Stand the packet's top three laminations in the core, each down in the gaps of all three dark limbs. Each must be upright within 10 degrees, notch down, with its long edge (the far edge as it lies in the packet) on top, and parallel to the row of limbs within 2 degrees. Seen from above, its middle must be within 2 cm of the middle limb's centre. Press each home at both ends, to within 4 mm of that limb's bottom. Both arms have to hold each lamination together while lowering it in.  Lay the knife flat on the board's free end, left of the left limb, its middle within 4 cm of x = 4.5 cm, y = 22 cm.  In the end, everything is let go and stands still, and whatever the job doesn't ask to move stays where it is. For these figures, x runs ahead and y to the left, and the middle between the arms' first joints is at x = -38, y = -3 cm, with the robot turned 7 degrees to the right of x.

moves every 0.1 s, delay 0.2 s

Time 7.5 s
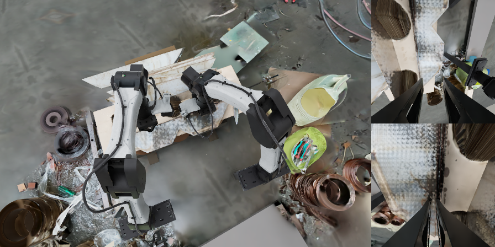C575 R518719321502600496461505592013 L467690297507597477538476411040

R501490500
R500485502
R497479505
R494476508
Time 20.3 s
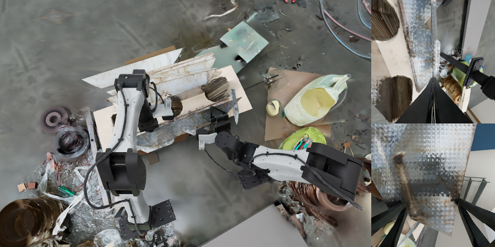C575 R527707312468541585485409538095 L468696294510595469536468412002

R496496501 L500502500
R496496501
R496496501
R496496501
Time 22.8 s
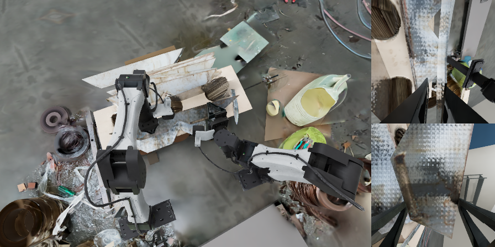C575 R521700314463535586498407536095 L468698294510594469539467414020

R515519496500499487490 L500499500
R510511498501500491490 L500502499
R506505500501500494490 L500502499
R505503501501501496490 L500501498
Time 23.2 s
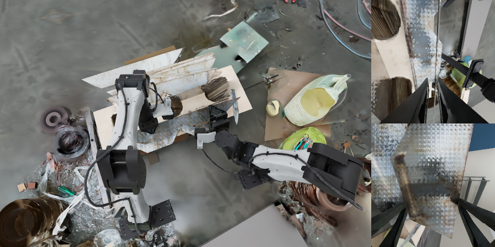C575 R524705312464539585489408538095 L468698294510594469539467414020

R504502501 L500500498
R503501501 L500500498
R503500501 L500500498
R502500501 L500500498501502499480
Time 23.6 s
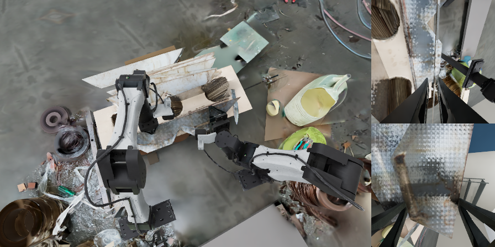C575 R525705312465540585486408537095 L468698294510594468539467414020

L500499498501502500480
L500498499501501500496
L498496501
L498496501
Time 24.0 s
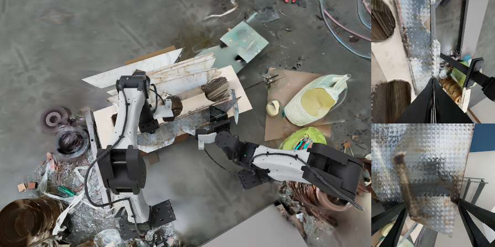C575 R526705312467540585485408537095 L469699293512594467535465413004

L498496501
L498496501
L498496501
L499496501
L499497502
L499497502
L499497502
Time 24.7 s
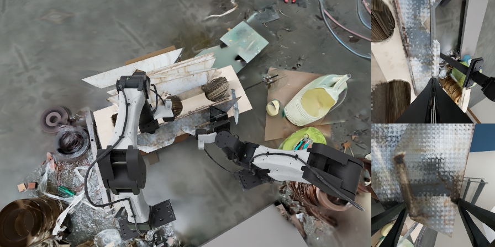C575 R526705312467540586485408537095 L469699293511594467536465413004

L499498502
R498500500 L499498502
R498500500 L499499502
R498500499 L499499502
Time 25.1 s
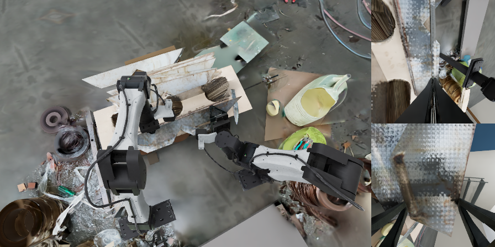C575 R526705313467539586485408537095 L469698293511594467536466413004

R498500499 L499499502
R498500500 L499499502
R498500500
R498500499
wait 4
R501501499497499498514
R503502498495498495505
R504498494489498493500
R504491493486497490500 L504499495497502497500
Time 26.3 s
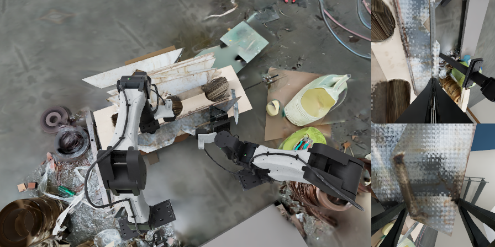C575 R526706312467543584486410541097 L468699295508596471539471413002

R502481496484497491500 L505498495498504496500
R499476500483497492500 L505498497499504496500
R496475504481496491500 L503496502502504497499
R494474508480495491500 L502494505504504498499
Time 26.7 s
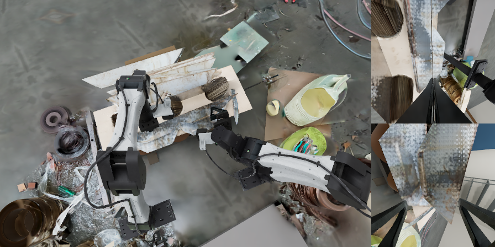C575 R528703309474564572477423560097 L468698295508595471541470413002

R490475517479494490500 L499491511507504500499
R487477522478493489500 L496489517510504501499
R485481528478491489493 L494489522511504502499
R484483531479489489493 L492490525511503503499
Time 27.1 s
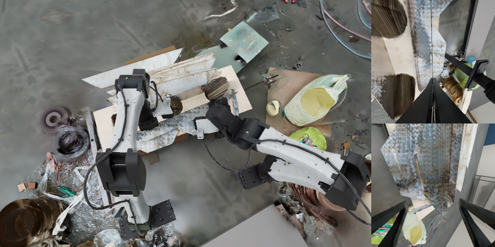C575 R526693314482582554477443579097 L467696298506597476541476412002

R488491523485488491495 L493493519508503502499
R488495524484487492485 L493496519507503502499
R490497525481487490486 L492499521507504502499
R491499524486488492493 L494501518505504502499
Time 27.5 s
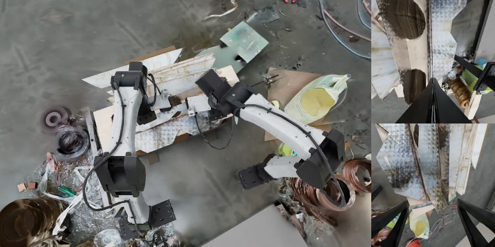C575 R521687323488593535474463589084 L464692304502599487541488410002

R492503522485487493484 L494505517503504501499
R495503517483487492484 L495508516502504501499
R495504519486488493492 L496511515501504500499
R496509517487488494485 L496515513499504500499
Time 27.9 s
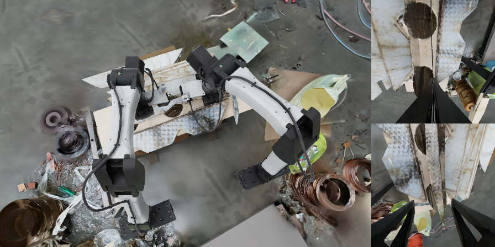C575 R517685331495598517472482594062 L462688310500600498542498409002

R498510512487488494485 L497518511497504500499
R499510512489488496493 L498519510497505500499
R502514507492488497491 L500518508496505500499
R504514503495488498491 L501517505496504499499
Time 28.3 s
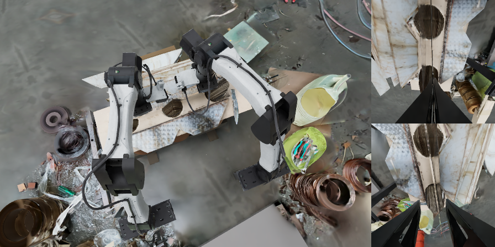C575 R515686336499600505471495596048 L460688313498600500542501409002

R506514500496488498495 L501517504496504499499
R507514499496489498500 L502518502495504499499
R507518499496489497491 L502518502495504499499
R509520498496489497491 L502515501496503499499
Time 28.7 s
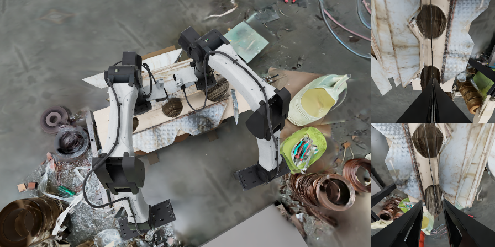C575 R514687337498600504471496595040 L460688314498600501541501409002

R510519497495489496495 L502509501498502499499
R510515496495489496500 L501502500
R510512497496489497500 L501501500
R510512497496489497500
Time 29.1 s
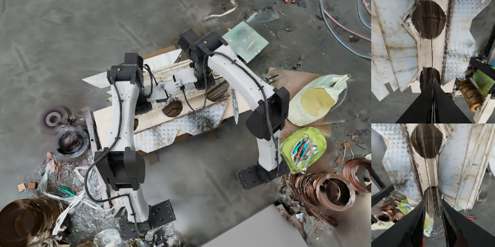C575 R514689337499600504471496596031 L460692314498600497539498408002

R510512497496489497500
R509510497496489497500 L502501500
R507508498497490498500
R504506498498491498500
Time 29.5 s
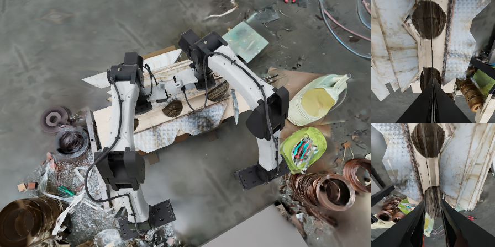C575 R515691337500600502469498595031 L460692315498600497539498408002

R503505498498492498469
R501503499499494499469
R501502500499496499490
R501502500
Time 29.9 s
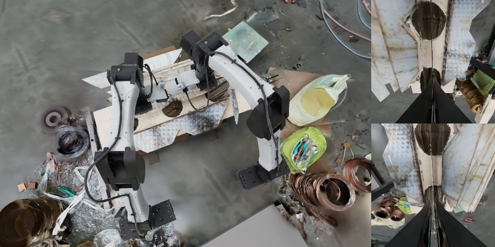C575 R516691336500600501464499593002 L460692315498600498538498407002

R500502500
hold
hold
hold
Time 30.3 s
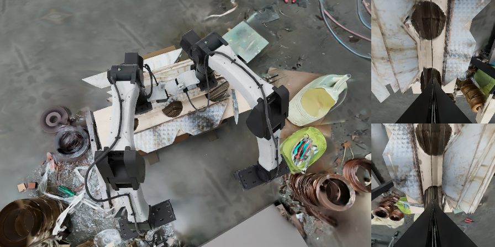C575 R516692337500600500463500593002 L461692315498600497538498407002

hold
hold
hold
hold
R499497505502500500499 L498501504502500500499
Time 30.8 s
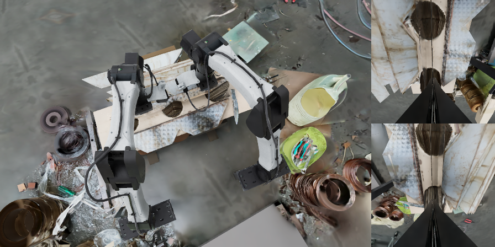C575 R516692337500600500463500593002 L461692314498600497538498408002

R497495509503500501499 L496501508503501501499
R496497513504501501499 L494503513503502501499
R494499515504501501499 L492504517503502502499
R494501513503502501499 L492506517503503502499
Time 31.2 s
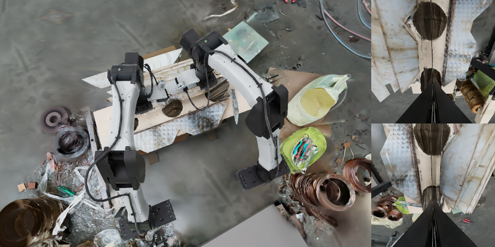C575 R515692339500600501461499592002 L460692316498600498539499408002

R495501512503502501499 L492506515503503502499
R496501508503502502499 L493506511502503502499
R497503505503502502499 L494507509502503502499
R498505503502502501499 L494507508502503502499
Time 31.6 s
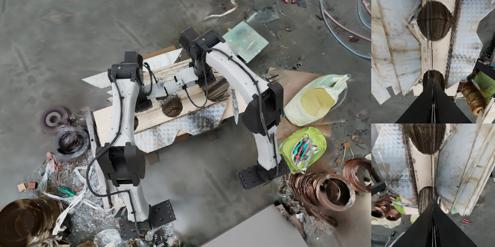C575 R515695341501600501461499592002 L460695318499600498540499408002

R498508502 L494507506501503502499
R498510501 L494507505
R498511501501502501499 L494508504
R498510501 L495507504
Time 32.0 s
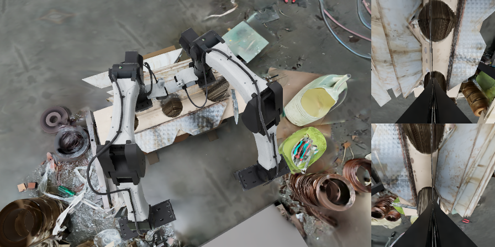C575 R515697342500600501462499592002 L460697319499600498539499408002

R499506501 L495503503
R499507501 L495504503
R499508501 L496506503501502500499
R499510500501501500499 L496507503
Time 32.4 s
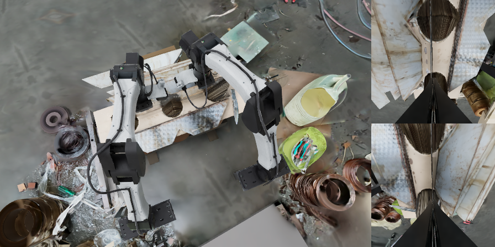C575 R514699342500600501462499593002 L459699319498600498539499408002

R500507501 L496506503
R500506501 L497505502
R500506501 L497505502
R500506501 L497505502
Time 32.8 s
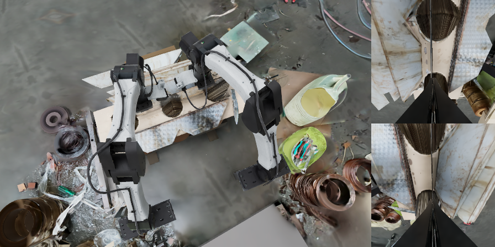C575 R514701342500600500462500593002 L459700319498600498539499408002

R500506501 L497505502
R500506501 L497505502
R500506501 L497505502
R500505501 L497504502
R500505501 L497505502
R500505501 L497504502
R500505501 L497505502
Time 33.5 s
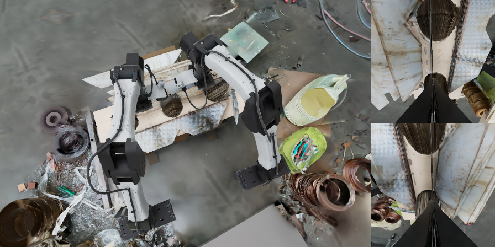C575 R514701342500600500462499593002 L459700320498600498538499408002

R500505501 L497505502
R500505501 L497504502
R500505501 L497505502
R500503501501500499514 L497503502500501500514
R500501501501500499507 L497500502500500500507
R500500502501501499506 L497500501499500501506
R499498501501503500500 L497500498498501502500
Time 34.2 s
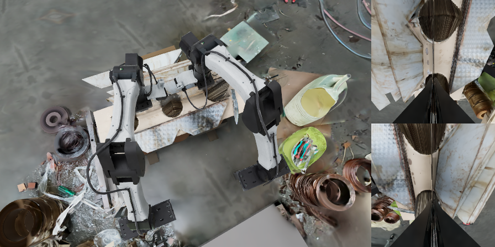C575 R514701342500600501460499591011 L459700321500600501539500408011

R498489501501504501506 L497491499498501503505
R498480501501505501500 L497483499498501503500
R497472502502506501500 L497477499499501503500
R496468504503506502500 L497477499499501504500
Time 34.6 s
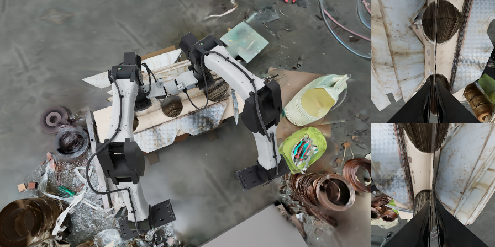C575 R515701342501600500457501590014 L459698321501600501539500408013

R496470502503506502500 L497481496498501504500
R497474500502506502500 L497483496498501504500
R499482486501506502512 L501489487497502504500
R502489473499506501512 L505493479498502504500
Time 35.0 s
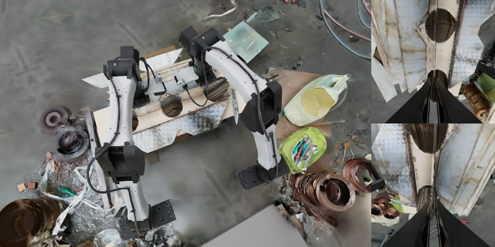C575 R515693341501600500457501590014 L459690321501600502540501408013

R505492459497506500518 L508494469496502503505
R504486456500507502513 L509487465497501503505
R503484460501508503507 L511481469499502503500
R502496466501509503507 L512486470497502501507
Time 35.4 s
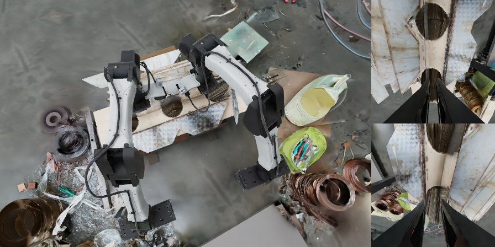C575 R518696331507600494455509589037 L460691314502600496541496409018

R500511473501509504507 L512492470493502500507
R500518476500509503500 L510496471491502500500
R499522482500509503500 L510497471490503499508
R496521489501509504500 L509497472490503499508
